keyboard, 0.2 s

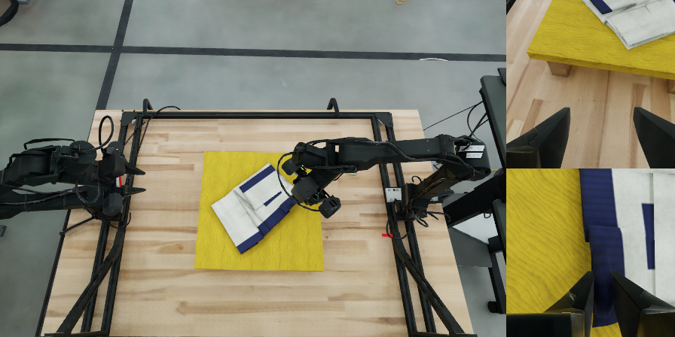R 124 887 306, -42 88 -21, -63 -11 77, 12. L -305 812 329, 74 66 12, 16 0 -99, 44. Camera 1041, 0 91 41, 100 0 0

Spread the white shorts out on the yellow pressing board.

R> a3 r22 w3 i3 j3 x12 L> x1
